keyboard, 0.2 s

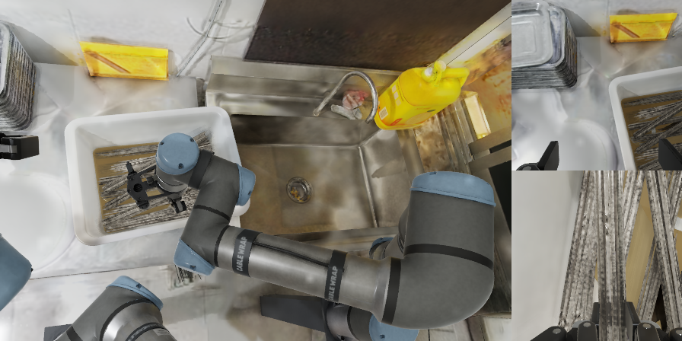R 19 881 230, 0 100 0, -43 0 90, 26. L -252 539 204, -5 88 47, 100 1 9, 88. Camera 955, 26 91 33, 96 -28 0

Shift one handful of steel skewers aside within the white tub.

R> x26
